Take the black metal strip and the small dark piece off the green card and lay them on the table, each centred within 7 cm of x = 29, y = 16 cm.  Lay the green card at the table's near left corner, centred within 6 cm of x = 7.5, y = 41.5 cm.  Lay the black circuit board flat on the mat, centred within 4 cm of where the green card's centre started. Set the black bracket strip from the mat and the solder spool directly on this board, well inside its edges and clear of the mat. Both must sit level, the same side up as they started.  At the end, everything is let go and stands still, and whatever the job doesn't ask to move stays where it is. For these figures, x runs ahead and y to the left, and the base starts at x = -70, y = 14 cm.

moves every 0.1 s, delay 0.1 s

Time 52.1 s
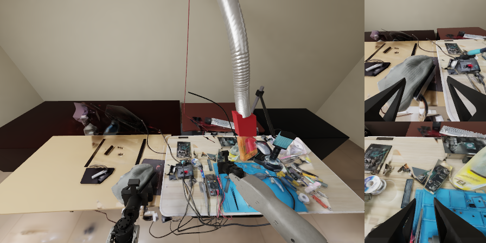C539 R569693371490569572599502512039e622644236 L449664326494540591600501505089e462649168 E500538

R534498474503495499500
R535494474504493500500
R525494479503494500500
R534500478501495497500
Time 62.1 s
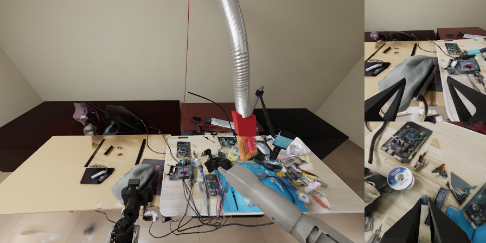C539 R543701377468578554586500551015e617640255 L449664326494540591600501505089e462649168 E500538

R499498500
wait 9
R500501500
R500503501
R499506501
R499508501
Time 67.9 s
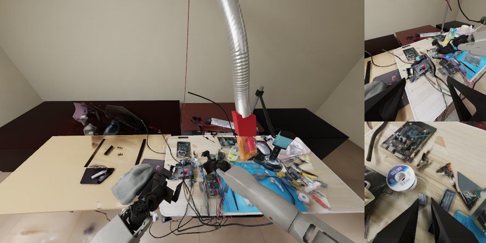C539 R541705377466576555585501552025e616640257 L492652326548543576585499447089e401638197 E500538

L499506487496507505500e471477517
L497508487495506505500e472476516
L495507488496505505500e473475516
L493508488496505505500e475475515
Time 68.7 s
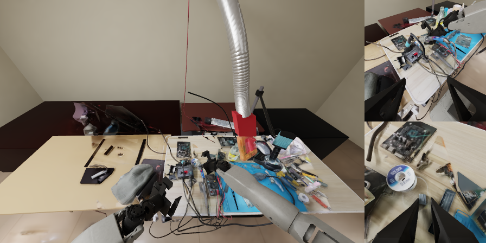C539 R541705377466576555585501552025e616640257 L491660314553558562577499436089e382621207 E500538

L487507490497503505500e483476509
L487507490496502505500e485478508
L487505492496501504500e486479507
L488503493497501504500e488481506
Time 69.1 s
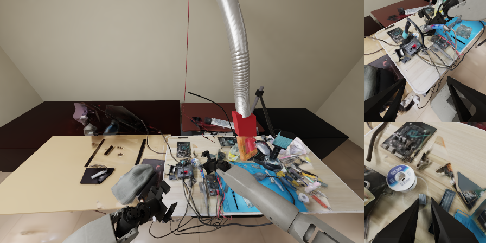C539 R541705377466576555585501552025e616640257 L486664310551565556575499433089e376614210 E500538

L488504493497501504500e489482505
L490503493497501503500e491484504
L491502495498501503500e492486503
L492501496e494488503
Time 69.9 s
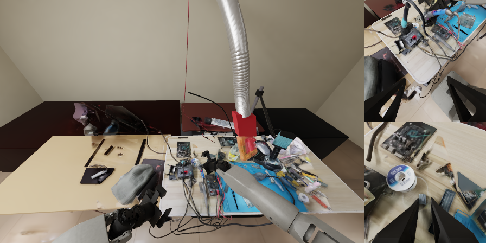C539 R541705377466576555585501552025e616640257 L481667306548571552574500432089e370606213 E500538

L499498500
L499498500
L500498500
L500498500
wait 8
R500492500 L507500500
R500485500 L515500499
R501480500 L527501499501501498460
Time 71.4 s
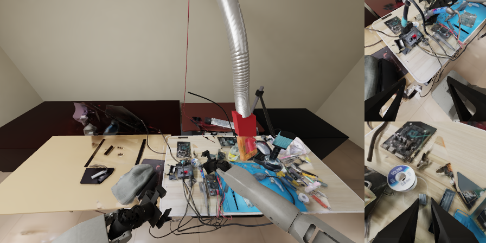C539 R541704377466576554585501552025e616640257 L481667305547572552574501432089e371607213 E500538

R503478499 L538501499501502497460
R511481493501502500500 L548504498501502497460
R518484488502503500500 L555504500502501498476
R530492476502505501500e530491474 L562504500502501497492
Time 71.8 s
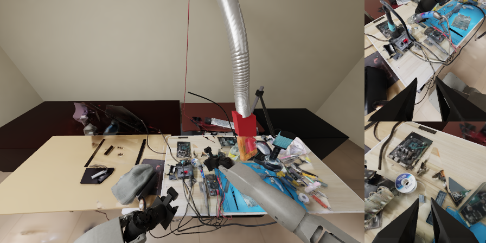C539 R543694377466575557586501551025e620638254 L495670304549571551572500431035e380619215 E500538

R539496469502506501500e536488466 L567504499502502496500
R549499464502507500500 L570505501503503497500e550542521
R552500462503508501500 L573505502503503497500e552538525
R550500462503508501500 L570503506502504497500e552533528
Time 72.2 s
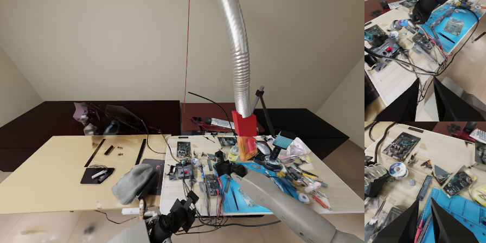C539 R559691367470572563591501542025e633635242 L517674302552569551570499429030e396635219 E500538

R551503460502507500500 L566501510502503497500e551528528
R549504464501505500500 L559501513502503498500
R546504470500504500500 L554500514502504498500
R546502475499503499500 L554503515501505499500
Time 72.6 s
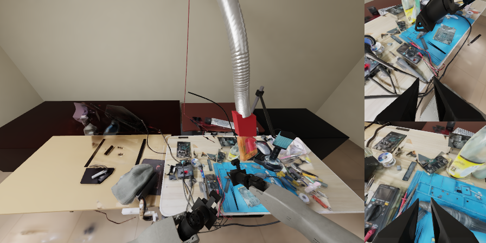C539 R579692354475569568594501534025e646627227 L540676306556566550567499426030e413645230 E500538

R545500478 L558504517501506499500e545508539
R550500480499501499522 L561503521501507499500e547504545
R555501481498501499522e524467482 L561500525501507499500
R558503481497500498512 L560500529501507499500
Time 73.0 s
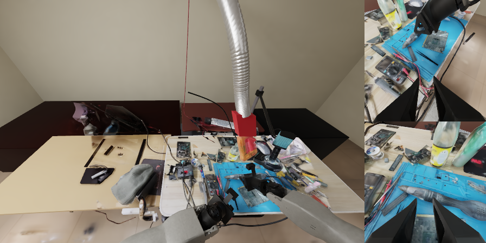C539 R597690348477569569595501531040e656616220 L562681311560567544559499419030e429649244 E500538

R560505481497499498500 L560500527501508499500
R562504482497499498500 L559502527501509500500e548486547
R563504482497500498500 L558502528501509500500e549482547
R563502485 L559501533501509500500
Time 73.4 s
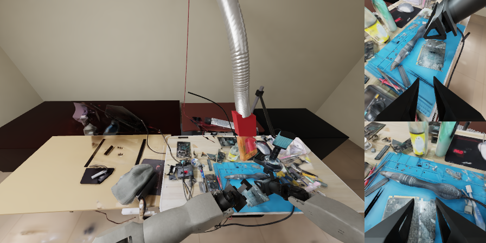C539 R620691343476571566595501532046e665602215 L583685321565567537550499413030e447647260 E500538

R562502484498499498500 L559499536502508501500
R561503483 L556498530501508500500
R560502484 L552499526501508500500
R551502487e506482497 L548503522501507501500
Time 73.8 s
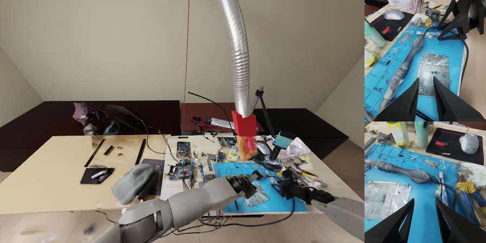C539 R644692338476572565594501533046e671590215 L603687334569567529540499408030e467639275 E500538

R543502488e504487497 L546504523501507501500
R530502491 L541505518500506500500
R520504490 L536502517501505500500
R510502494 L524505510501504500500
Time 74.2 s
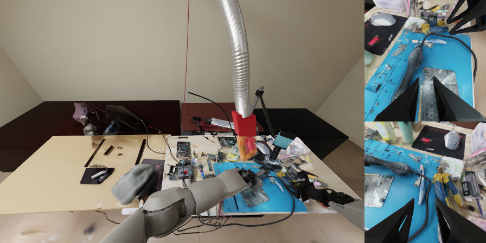C539 R660691336478572566595499532046e672584215 L618691343571567522531498405030e485632281 E500538

R503500497 L515508505
L509510500
L504514499
L501510498
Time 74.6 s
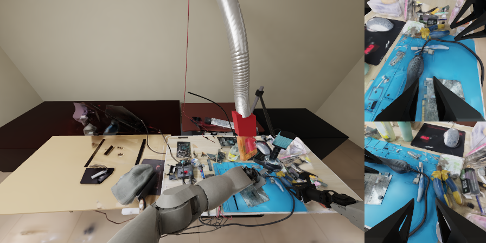C539 R661692335478572565595500532046e673584214 L624694345572567521529500404030e495628282 E500538

L501503499
L501500498
L502499497
L502499497
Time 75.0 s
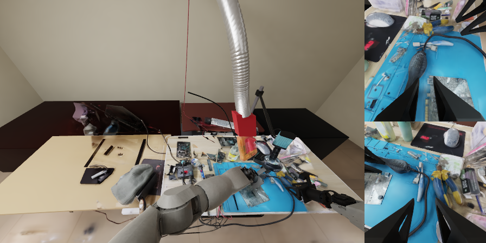C539 R661692335478572565595500532046e673584214 L623696347571567522529500404030e495628281 E500538

L502499497
L502499498
L502499498
L502498498
L501498499
hold
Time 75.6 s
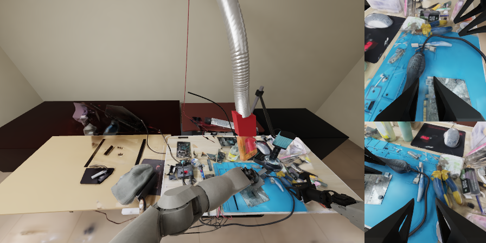C539 R661692335478572565595500532046e673584214 L623696346571567521529500404030e496628281 E500538

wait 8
L500500497
L501502494
L502505493
L502507492
L502509495
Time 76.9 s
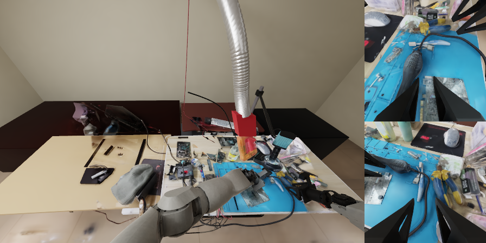C539 R661692335478572565595500532046e673584214 L624697344571567521528499404030e496628280 E500538

L501511497
L501511498
L501510499
L501505499
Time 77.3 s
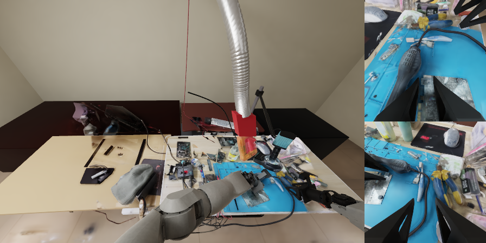C539 R661692335478572565595500532046e673584214 L624702344571567521529500404030e498629279 E500538

L501500498
L501499499
hold
L501499499
L501498498
L501498499
hold
L499499501
L500498503
L500498503500500500469
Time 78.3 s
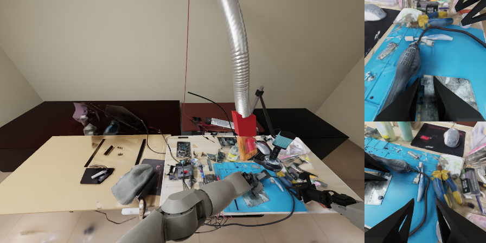C539 R661692335478572565595500532046e673584214 L624703343571567521529500404030e499629278 E500538

L499498503500500500469
L499499502500500501482
L499498502500500501482
L499499501500500500482
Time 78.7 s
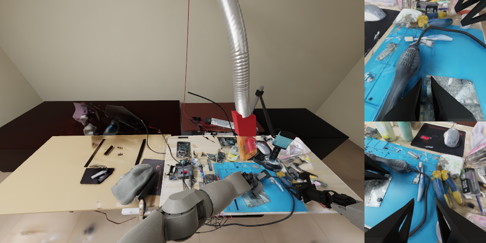C539 R661692335478572565595500532046e673584214 L625703343571567521529499404019e499629278 E500538

L498499501
L498499501
L499498501
hold
L500497500500500500514
L500495500500500500507
L500496500500500500480
L501496500500500500474
L499498502500499500485
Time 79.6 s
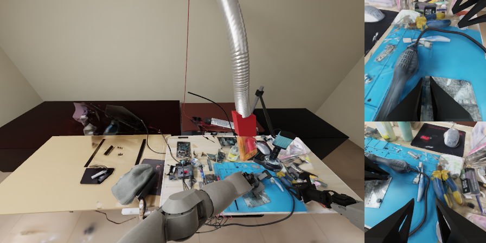C539 R661692335478572565595500532046e673584214 L625703342572567520528499404015e499629278 E500538

L499499501500499500486
L499499501500500500486
L499498501
L499498502
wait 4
L498493499
L496487496
L494477492
L494469489
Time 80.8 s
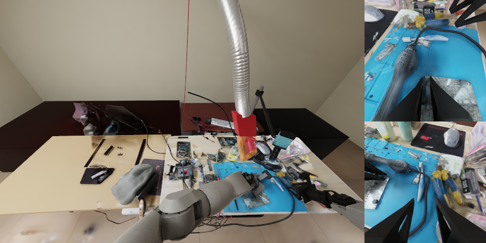C539 R661692335478572565595500532046e673584214 L624702341571568520527499404015e497629279 E500538

L491468487
L488473487
L478480482500499499490
L470483480
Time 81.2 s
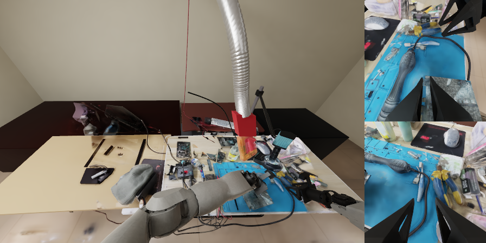C539 R661692335478572565595500532046e673584214 L621691337571568520527500404015e486632281 E500538

L465490474499498499490
L462496473
L459496471499498500490
L455496469499498500490
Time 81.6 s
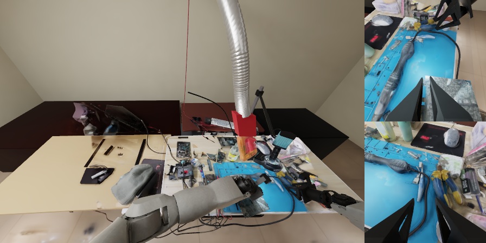C539 R661692335478572565595500532046e673584214 L606686327570568523530501405015e466638277 E500538

L452497468499497499490e445507484
L449501467499497499490e444505482
L447502468500497500490
L448502468
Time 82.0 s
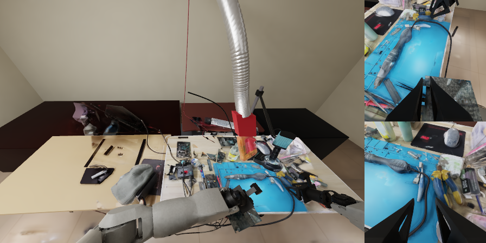C539 R661692335478572565595500532046e673584214 L587685314569567525534500406015e446641270 E500538

L447503470499496500490
L446503473499495500490
L444503477499493500490
L443503479499493500490
